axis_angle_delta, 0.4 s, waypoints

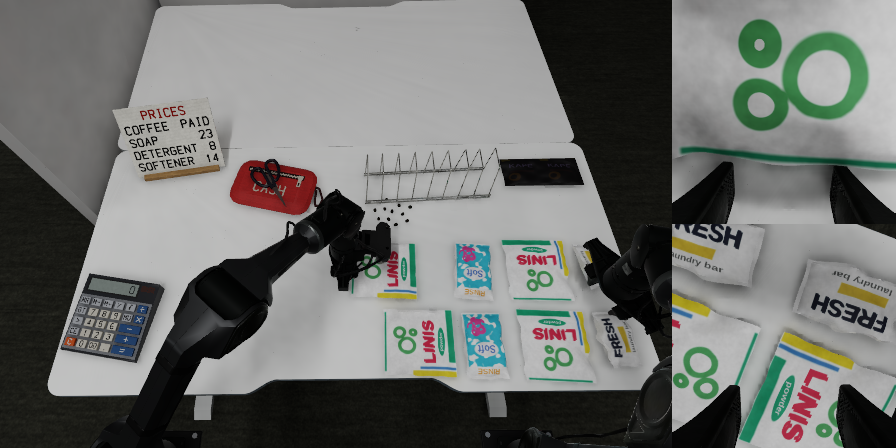R 258 -471 143, 7 -21 -98, -94 -33 0, 51. L 377 -15 13, 2 -5 -100, -100 5 -2, 52. Camera 14 -7 861, 48 2 -88, 0 -100 -2

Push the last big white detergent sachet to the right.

right rotation: -0.14 -0.99 0.01 0.1; gripper: 5.2
left position: -0.9 -4.1 0.2; rotation: -0.93 0.24 0.26 6.1
